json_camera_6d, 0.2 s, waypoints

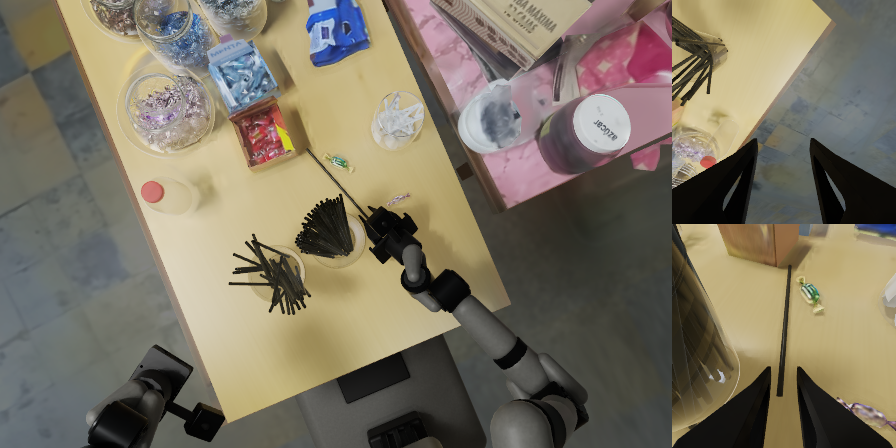R 65 -19 1265, -59 -57 57, 71 -71 3, 23. L -261 230 949, -5 0 100, -54 84 -2, 47. Camera 1282, 0 -4 -100
{"right": {"position": [0.065, -0.019, 1.265], "rotation": [-0.384, -0.422, -0.821, 0.708, -0.706, 0.031], "gripper": 0.023}, "left": {"position": [-0.261, 0.230, 0.949], "rotation": [0.843, 0.536, 0.040, -0.536, 0.844, -0.022], "gripper": 0.047}}

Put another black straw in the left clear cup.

{"right": {"position": [0.065, -0.019, 1.263], "rotation": [-0.382, -0.419, -0.824, 0.708, -0.705, 0.030], "gripper": 0.024}, "left": {"position": [-0.261, 0.230, 0.949], "rotation": [0.843, 0.536, 0.040, -0.536, 0.844, -0.022], "gripper": 0.048}}
